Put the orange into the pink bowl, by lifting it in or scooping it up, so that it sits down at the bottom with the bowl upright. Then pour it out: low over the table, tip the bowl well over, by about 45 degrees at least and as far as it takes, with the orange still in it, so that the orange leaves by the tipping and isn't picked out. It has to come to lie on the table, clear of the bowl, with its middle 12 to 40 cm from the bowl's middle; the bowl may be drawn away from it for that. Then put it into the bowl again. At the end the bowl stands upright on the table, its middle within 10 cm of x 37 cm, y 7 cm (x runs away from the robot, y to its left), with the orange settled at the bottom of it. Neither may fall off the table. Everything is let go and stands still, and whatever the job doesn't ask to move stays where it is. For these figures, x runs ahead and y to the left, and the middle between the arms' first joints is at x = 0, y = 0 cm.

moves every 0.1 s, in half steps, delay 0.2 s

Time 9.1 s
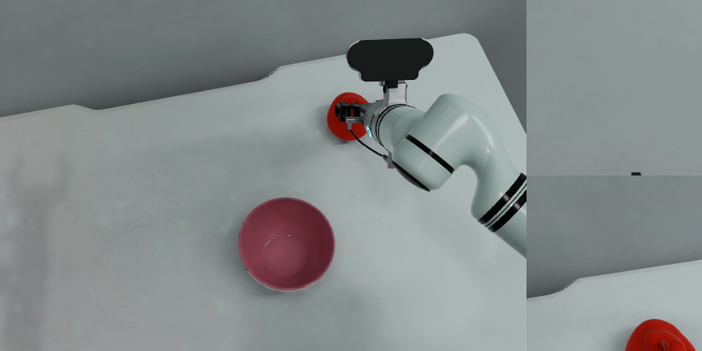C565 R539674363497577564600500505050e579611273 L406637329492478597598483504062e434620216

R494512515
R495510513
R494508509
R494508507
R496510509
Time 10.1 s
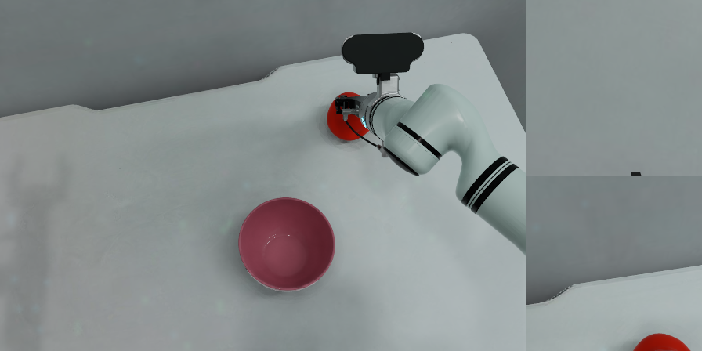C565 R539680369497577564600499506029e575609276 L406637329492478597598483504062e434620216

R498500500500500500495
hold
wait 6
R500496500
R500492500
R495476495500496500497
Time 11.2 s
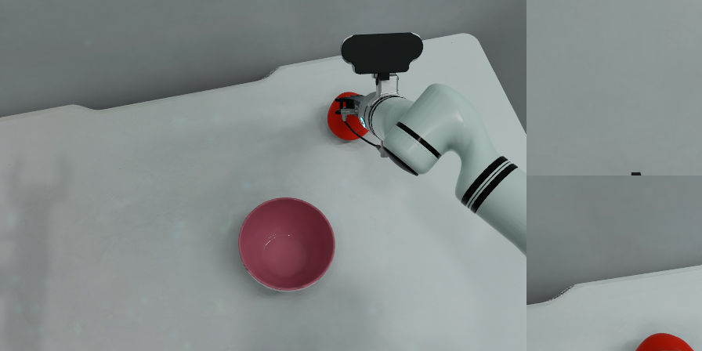C565 R538680369496577564600500506003e576609276 L406637329492478597598483504062e434620216

R494462488
R491446477498496500497
R486436464496494499497
R479422456496492499497
R477420448496492499497
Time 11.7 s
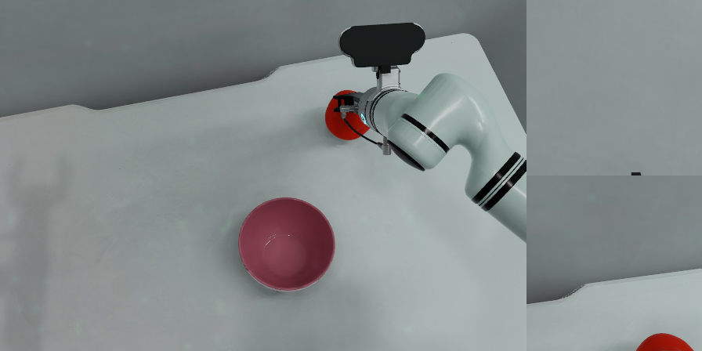C565 R536671365495578563600500509003e578608276 L406637329492478597598483504062e434620216

R471430440498490500497
R466442433498490500497
R467468431496492499497
R466486435496492499497
R469494439498494500497
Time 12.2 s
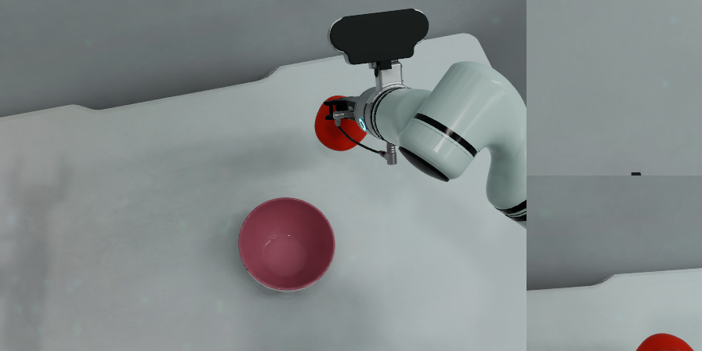C565 R529655350491580559599500516003e580607277 L406637329492478597598483504062e434620216

R470496442499494498497
R470502436497494497497
R467502437496494499497
R467502437498492500497
R466500435498492500497
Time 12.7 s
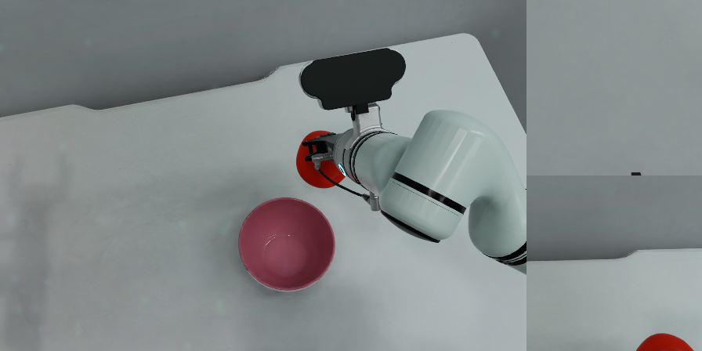C565 R521654334489582556598499521003e575609275 L406637329492478597598483504062e434620216

R468502435498494500497
R482500463e492494508
R482500469498496500497e496488516
R486498470
R481500465498494500497
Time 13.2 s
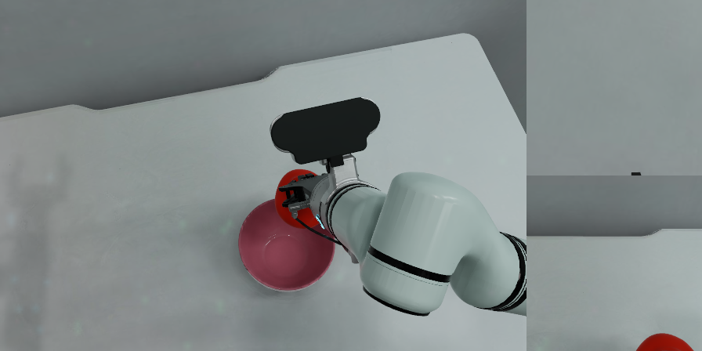C565 R514654320486583554597500525003e570611274 L406637329492478597598483504062e434620216

R484500470
R489500477e492488515
R490500481e495484519
R494498488500496498497
R494498488
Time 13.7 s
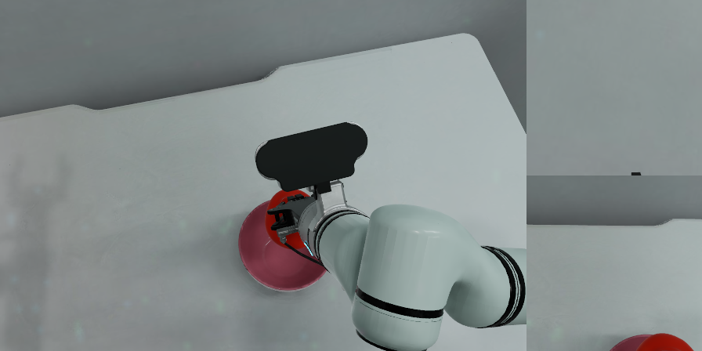C565 R510654313485584553596500527003e568610276 L406637329492478597598483504062e434620216

R494500488
R493500486e496486518
R494500488500498500497e497480522
R497498497
hold
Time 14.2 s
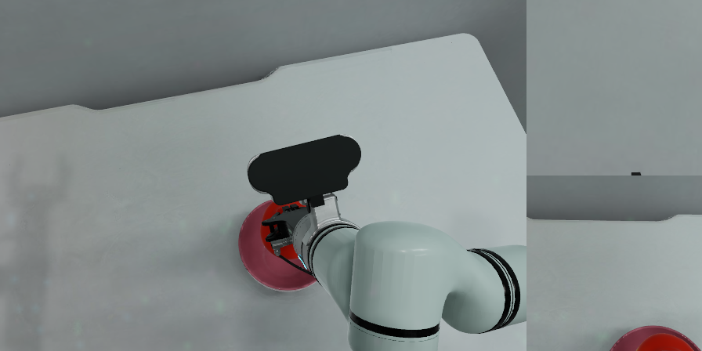C565 R509655309485584552596500528003e566608278 L406637329492478597598483504062e434620216

hold
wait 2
R502512500500498500497
R501524502498496500497
R503544503497492497497
R503556503495490497497
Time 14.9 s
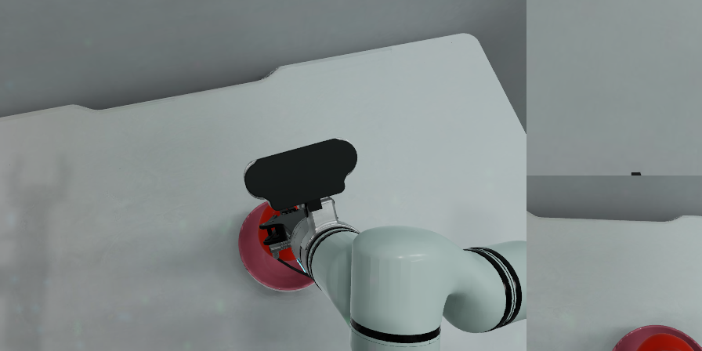C565 R508656309483584552595500530003e567607279 L406637329492478597598483504062e434620216

R505558503495492497497e531498497
R505548503496496499497e525498500
R503540503498496500497
R503528503
R503522503499498498497
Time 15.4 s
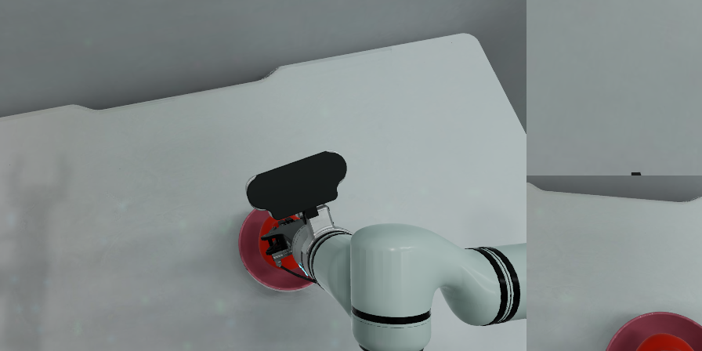C565 R508668310481586548593500537003e574608278 L406637329492478597598483504062e434620216

R501520502
R502518500498498500497
R502516500
R504516501500498500497
R504516501
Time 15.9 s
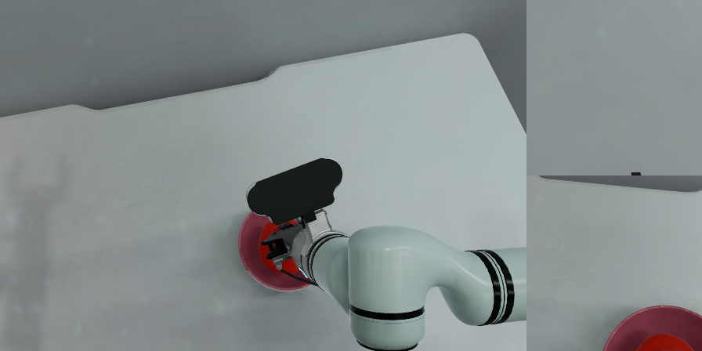C565 R508673310480586546592500539003e576608277 L406637329492478597598483504062e434620216

R503514503
R501508502500500500525
R500502500500500500525
R502500500500500498519
hold
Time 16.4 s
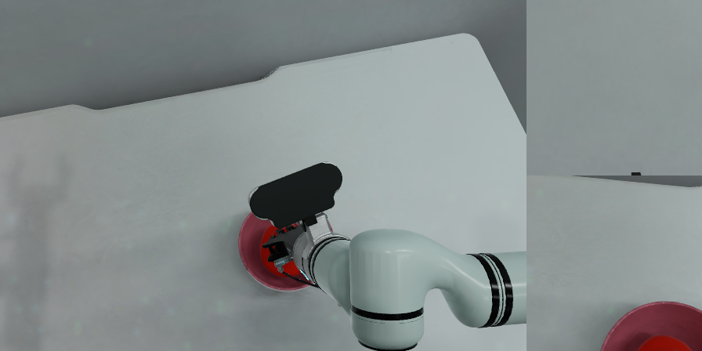C565 R508676310480586546592500540015e577609276 L406637329492478597598483504062e434620216

hold
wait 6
R501488494500496502500
R503476488501492502500
R506466483504486501500
R507464477506482501500
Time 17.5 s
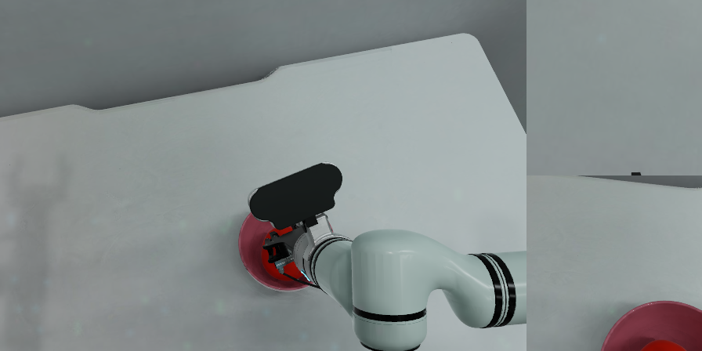C565 R508674309479586546591500541026e578608276 L406637329492478597598483504062e434620216

R506476475507474504500
R504488474509468504500
R502502474511466505500
R500510473511464505500
R500514471509464504500
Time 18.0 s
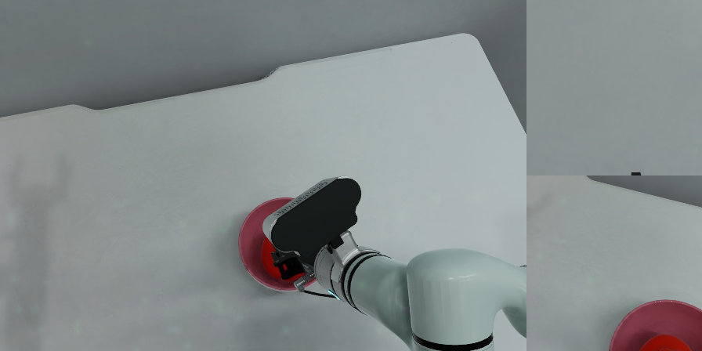C565 R508668304466582546580499561026e587604276 L406637329492478597598483504062e434620216

R500512471511464505500
R500512471511464505500
R502512476507470504500
R504510484505478503500e533488481
R503508488506482501500e528494478
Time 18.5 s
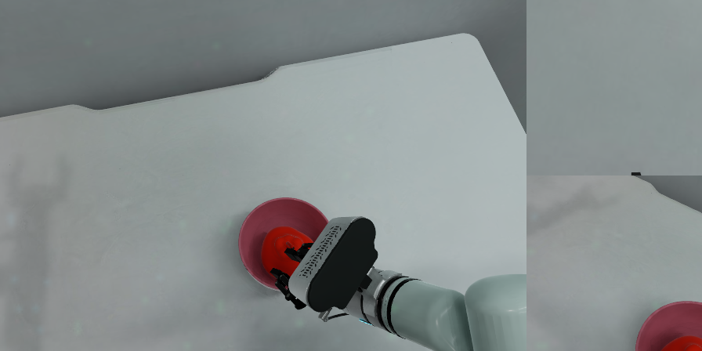C565 R507671297448576540556495583026e601599273 L406637329492478597598483504062e434620216

R503508488503484503500
R501506488505482503500
R504506491504488501500
R502506490502488500500
R500504490504486501500
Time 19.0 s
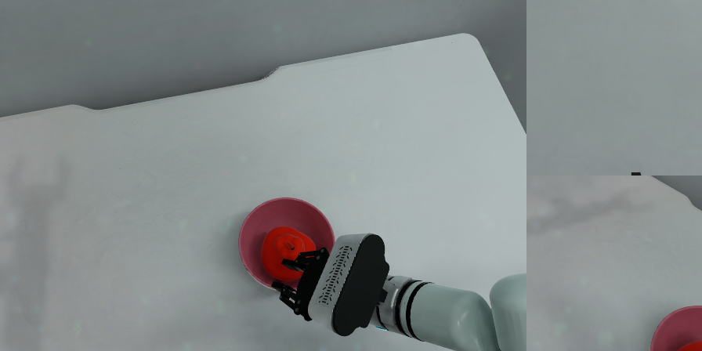C565 R507672293440573534541491591026e607596270 L406637329492478597598483504062e434620216

R501504494504492501500e511502486
Re508506485
hold
hold
hold
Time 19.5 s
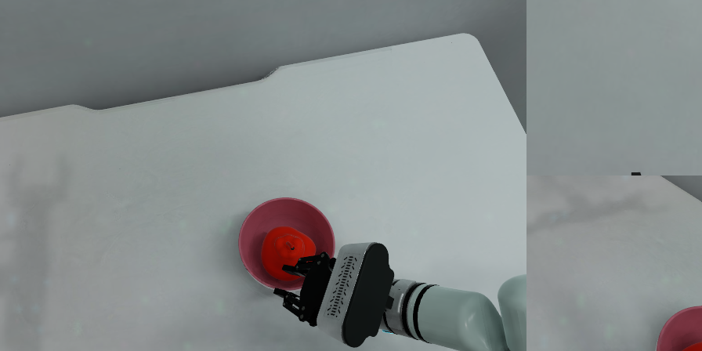C565 R507673292438572532535489593026e608595268 L406637329492478597598483504062e434620216

R493510503
R487524505
R482536508
R480536508
R482532506
R485524505
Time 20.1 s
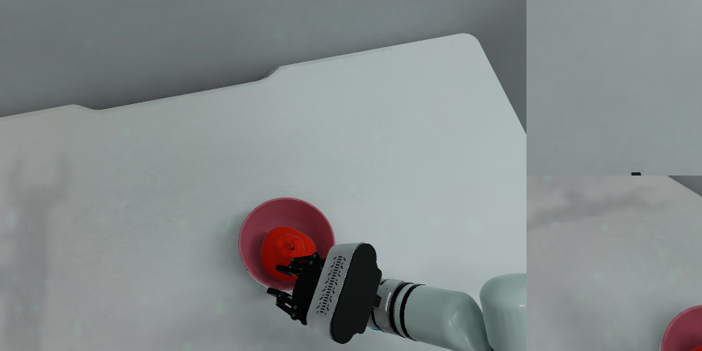C565 R504679293438572532536489593026e606599268 L406637329492478597598483504062e434620216

R487520503
R491518502e493518488
R491514502e493516486
R493512503
R493512503
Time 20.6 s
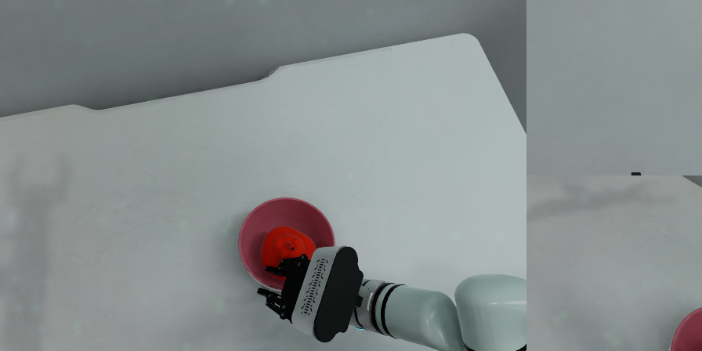C565 R501684295438572532535489593026e602603267 L406637329492478597598483504062e434620216

R495514503
R495510503
R496504501500498500473
R498500501500498500473
R500500500500500500485e501504494
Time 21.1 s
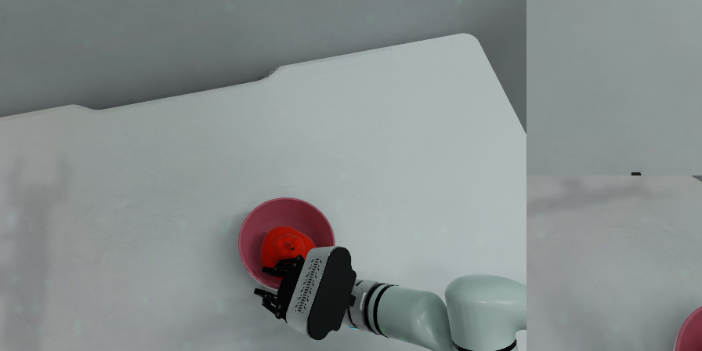C565 R500687295438572532535490593021e600605266 L406637329492478597598483504062e434620216

R502500500500500500494e502504490
R500500500500500500494
R498498500500500500494
R500500500
hold
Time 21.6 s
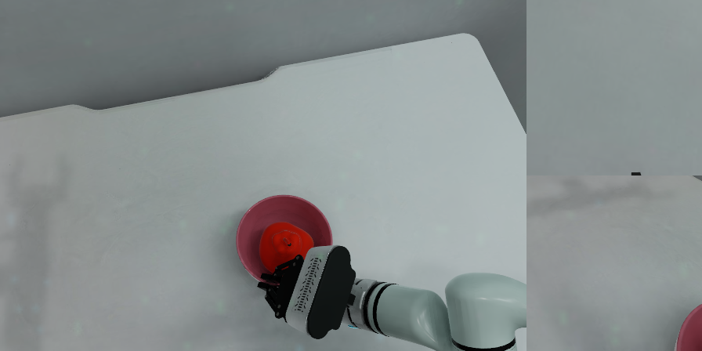C565 R500687295438572531535490593006e600606265 L406637329492478597598483504062e434620216

hold
hold
R500490502500502502494
R500484502497502503494
R501474502494504507494
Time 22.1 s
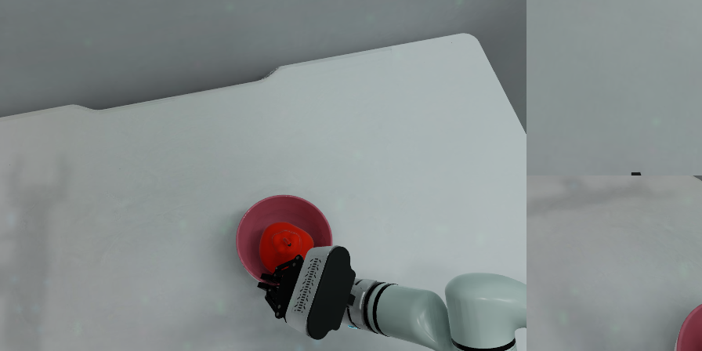C565 R500687295438572531535490593006e601605265 L406637329492478597598483504062e434620216

R504468507493508511494
R503468507490512518494
R504472507487514522494
R506478510484516525494
R507482512481518528494
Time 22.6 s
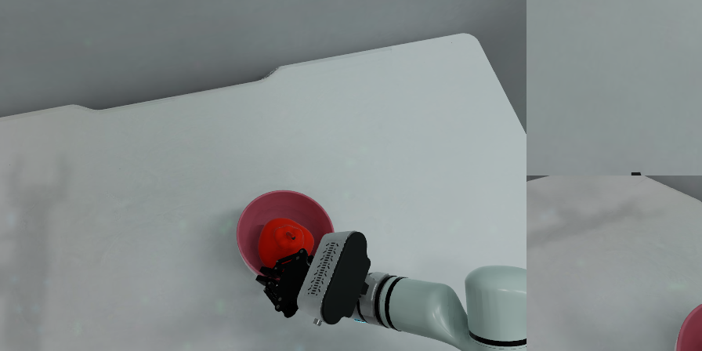C565 R499680296432567531541500591006e604604263 L406637329492478597598483504062e434620216

R509484514481520528494
R509484514482520527494
R509482514481518528494
R507482514481518530494
R511484515481520528494
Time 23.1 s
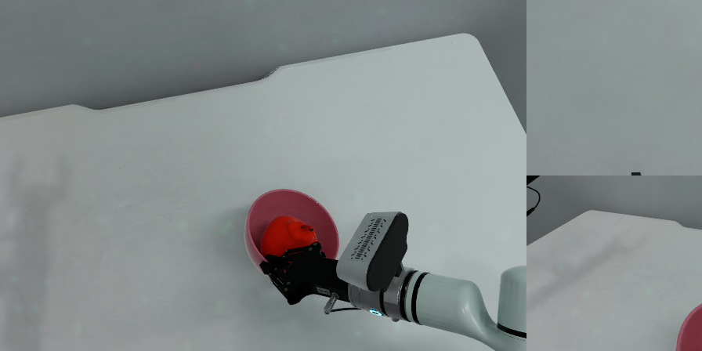C565 R501675299422553533552527581006e609604255 L406637329492478597598483504062e434620216

R511482515481520528494
R513482515483518529494
R512484517483518529494
R514486518481518528494
R514484518481518528494
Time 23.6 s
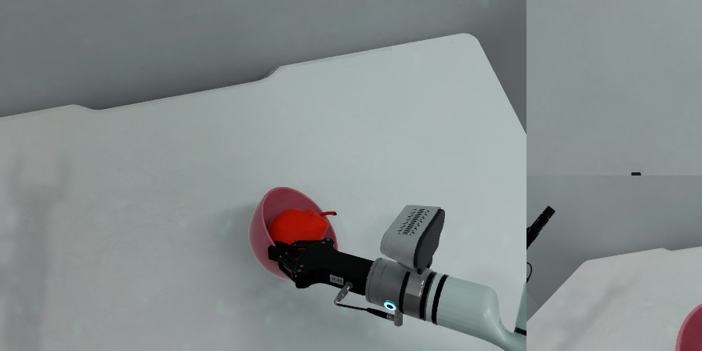C565 R503670303416537539554553566006e609606248 L406637329492478597598483504062e434620216

R516486518483520529494
R517488516483520531494
R519492517481518530494
R519494517481518528494
R517494516481518528494
